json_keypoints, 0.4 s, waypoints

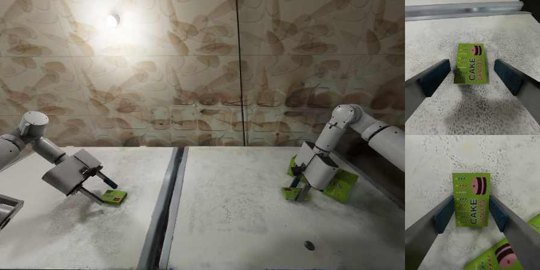R 541 -345 22, 2 21 -98, 100 -9 0, 51. L 534 358 29, -11 -71 -69, -99 14 1, 72. Base. Camera 50 1 504, 90 0 -44, 0 -100 -1
{"right": {"points": [539.1, -370.4, 139.7, 505.9, -342.1, 22.5, 576.2, -348.2, 22.3]}, "left": {"points": [547.6, 443.2, 111.8, 488.7, 364.3, 29.4, 579.5, 351.2, 28.1]}, "base": [0.0, 0.0, 0.000]}

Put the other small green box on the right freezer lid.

{"right": {"points": [536.8, -340.5, 186.7, 505.2, -311.8, 69.5, 573.1, -317.0, 69.7]}, "left": {"points": [549.4, 469.9, 171.9, 494.3, 390.1, 87.7, 584.7, 378.3, 89.1]}, "base": [0.0, 0.1, 0.000]}
